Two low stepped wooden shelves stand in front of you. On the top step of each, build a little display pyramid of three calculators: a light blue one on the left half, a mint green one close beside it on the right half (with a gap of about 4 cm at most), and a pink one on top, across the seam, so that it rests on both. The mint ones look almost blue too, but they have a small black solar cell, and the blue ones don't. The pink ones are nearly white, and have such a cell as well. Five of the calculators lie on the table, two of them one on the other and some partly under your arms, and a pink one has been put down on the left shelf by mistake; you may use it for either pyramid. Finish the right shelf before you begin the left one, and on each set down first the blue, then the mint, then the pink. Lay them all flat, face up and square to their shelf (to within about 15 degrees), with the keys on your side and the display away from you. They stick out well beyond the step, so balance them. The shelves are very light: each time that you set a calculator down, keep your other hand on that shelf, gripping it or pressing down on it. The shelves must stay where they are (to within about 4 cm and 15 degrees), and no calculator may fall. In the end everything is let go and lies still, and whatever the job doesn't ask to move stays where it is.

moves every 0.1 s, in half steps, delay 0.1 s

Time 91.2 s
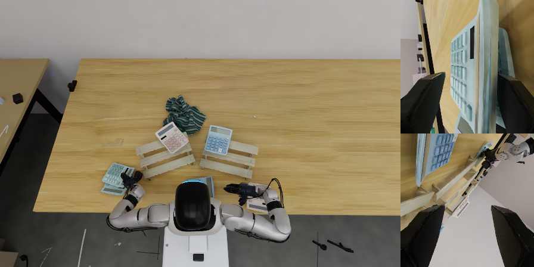C559 R527761333408531524461422451046e574727283 L395788357441549563545586475046e414738295

hold
hold
hold
hold
L497500499500500500460
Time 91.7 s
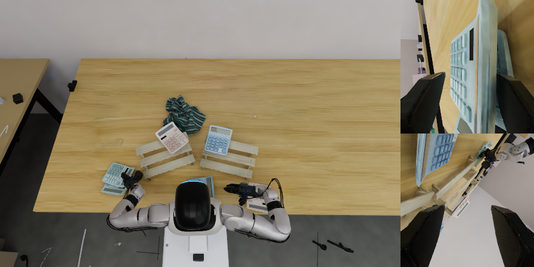C559 R527761333408531524461422451046e574727283 L395788357441549564545586475046e414738295

L498500501500500500460
L498498501500500500467
L498496501500500500484
L498496501500500500485
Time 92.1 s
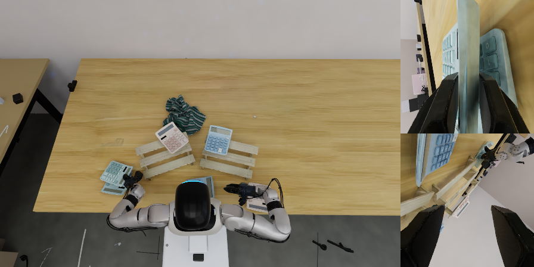C559 R527761333408531524461422451046e574727283 L395788357441550563545586475016e414738295

L498496501500500500485
hold
L501480502
L501462502
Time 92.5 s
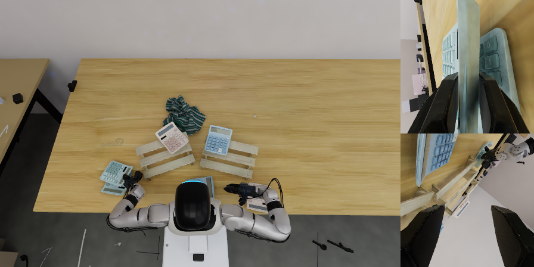C559 R527761333408531524461422451046e574727283 L394788357441550563545586474016e413737295

L506446499505504502490
L514444498508506503490
L532452499518514507490
L546460502527520512490
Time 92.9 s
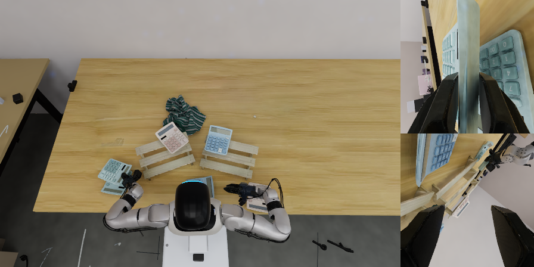C559 R527761333408531524461422451046e574727283 L396778357442546567541588476016e412732292

L558470499531526515490
L561466504535530520490
L565474500534534518490
L566478495531536517490
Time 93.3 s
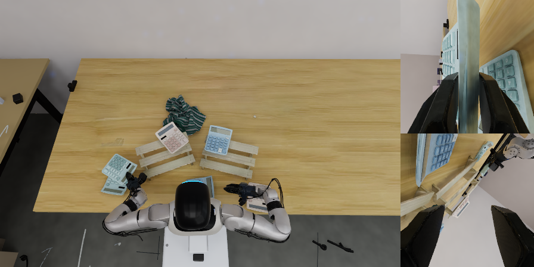C559 R527761333408531524461422451046e574727283 L404774356448530580531594485016e412732289

L567480495530538518490
L569482494527538517490
L568486492525538517490
L566490486522538516490
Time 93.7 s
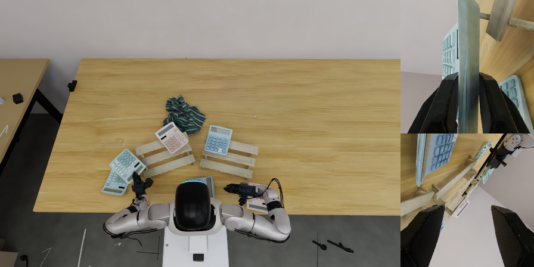C559 R527761333408531524461422451046e574727283 L414770356465509593519598497016e413733287

L566494486521540517490
L566496486518542516490
L565498485516542517490
L565498485516542517490
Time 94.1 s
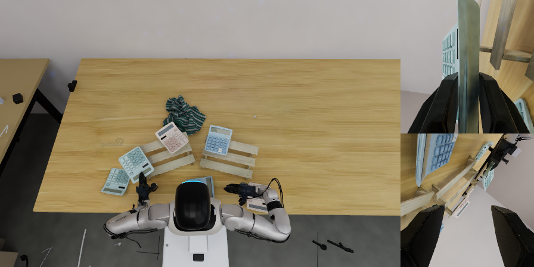C559 R527761333408531524461422451046e574727283 L425768355486494599508599507016e413735286

L565502485514544516490
L563504485512544517490
L563506484507544516490
L560506482506544519490
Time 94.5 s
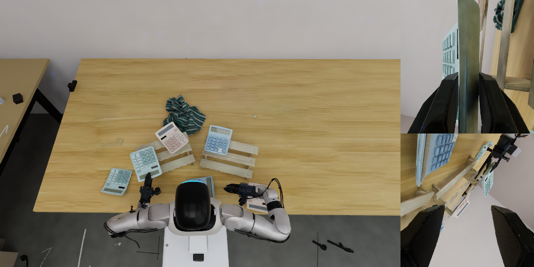C559 R527761333408531524461422451046e574727283 L435766353512484598500599516016e413735287

L560508482504544518490
L558510483504544518490
L557514481502544519490
L555514480500546520490
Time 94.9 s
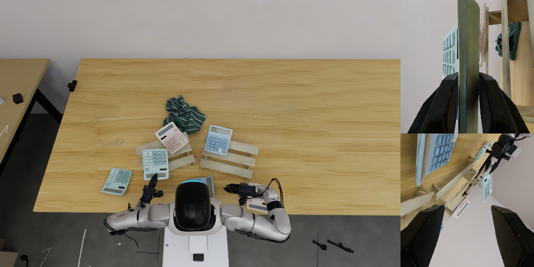C559 R527761333408531524461422451046e574727283 L444766352539482590494597522016e413734290

L555516480498546520490
L553516481498544520490
L555516480497544519490
L552516479497544519490
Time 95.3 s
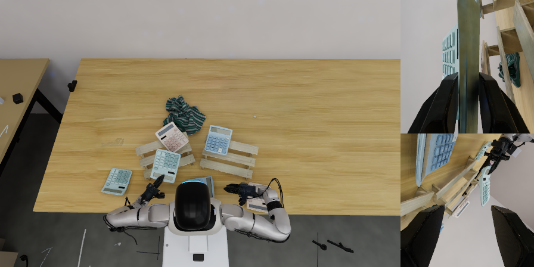C559 R527761333408531524461422451046e574727283 L454766350566487574488595528016e412733293

L552516479500544520490
L550516480500542520490
L550516480500542520490
L551514482497542519490
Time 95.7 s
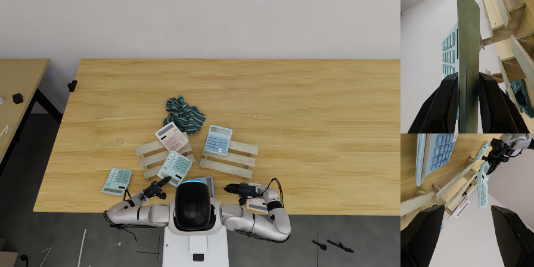C559 R527761333408531524461422451046e574727283 L463767348584494554484593535016e412732298

L551514482497542519490
L550514480497542519490
L550514480498542520490
L548514481498542520490
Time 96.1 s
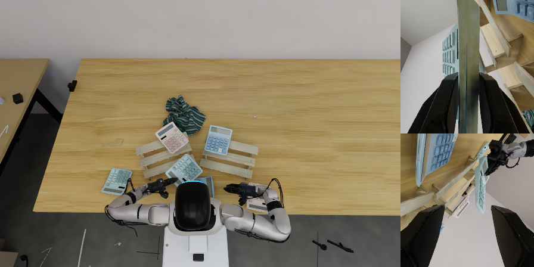C559 R527761333408531524461422451046e574727283 L471768345595505530482590541016e413732303

L549514483499542518490
L549514483499542518490
L547512484498542520490
L547510482498542520490
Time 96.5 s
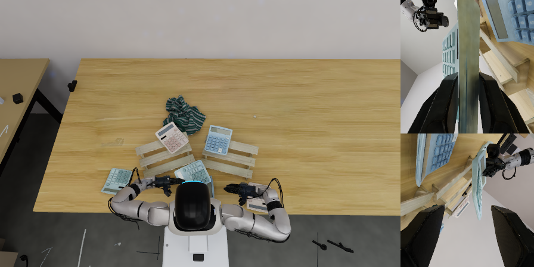C559 R527761333408531524461422451046e574727283 L480769343599516505483586548016e415733310

L545510483498542520490e526514550
L541510484499538518490
L529506492499526513490
L525500498502520510490
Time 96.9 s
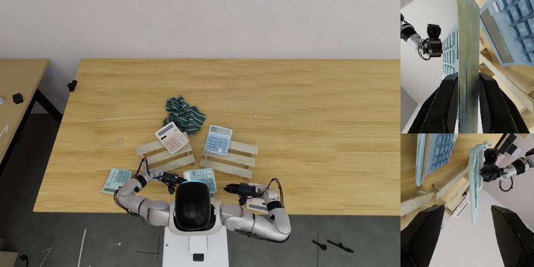C559 R527761333408531524461422451046e574727283 L486771341594528482485584552016e419734318

L523500497501518506490
L524500496501520506490
L520502496498518505490
L519498494498514505490
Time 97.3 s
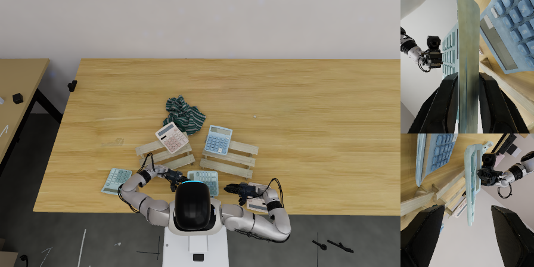C559 R527761333408531524461422451046e574727283 L489772340590533473486583555016e423734323

L519498494498514505490
L520498496500514504490
L518498496499512503490
L510496498
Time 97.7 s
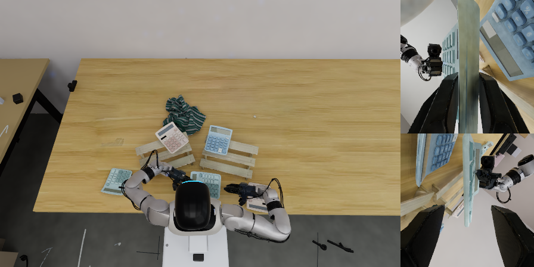C559 R527761333408531524461422451046e574727283 L492772340587537466487582556016e425734326

L506494499
L506492499
L506492499
L508492499
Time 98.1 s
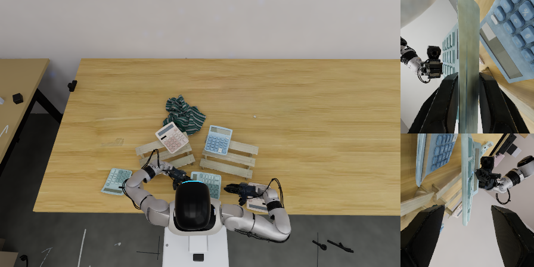C559 R527761333408531524461422451046e574727283 L492772340586537465487582556016e426734327

L506494499
L504494500
L503496501
hold
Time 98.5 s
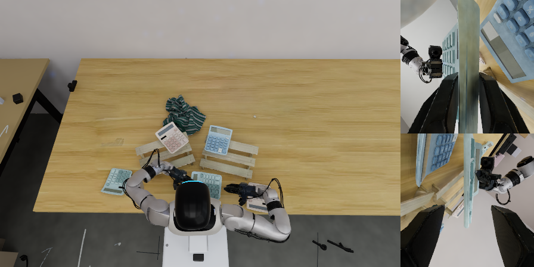C559 R527761333408531524461422451046e574727283 L492772340586536465488582556016e426734327

hold
hold
R493504499
R483508496499502503500
R471512498500504504500
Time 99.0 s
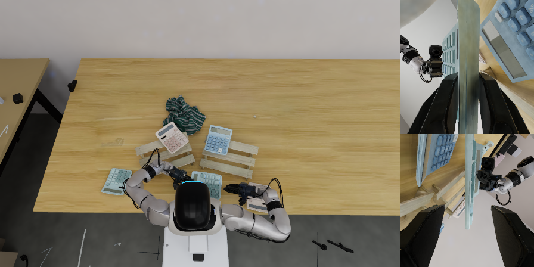C559 R526761333408532524460422452046e574727283 L492772340586536465488582555016e426734327

R462512499501504506500
R460510502501502506500
R462508503
R469508503
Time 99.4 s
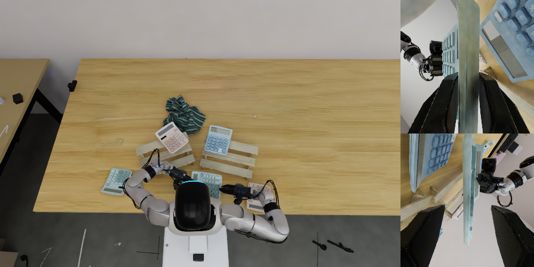C559 R520763333408530526461422452046e573731283 L492772340586536465488582555016e426734327

R475506502
R479506503
R479504503
R478504501
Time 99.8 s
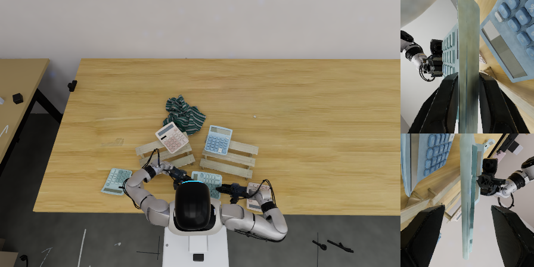C559 R517764334408530526461422452046e573733284 L492772340586536465488582555016e426734327

R478504501
R483502501
R488500499
R494498496
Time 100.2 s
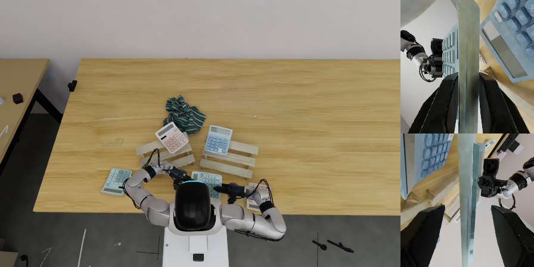C559 R515765335408530526461422452046e572735285 L492772340586536465488582555016e426734327

R494498496
R495498498
R495498498
R497498497
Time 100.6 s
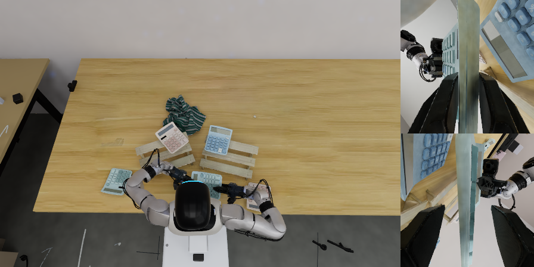C559 R514765335408529526461421452046e572735285 L492772340586536465488582555016e426734327

hold
hold
hold
hold
R500500500500500500460
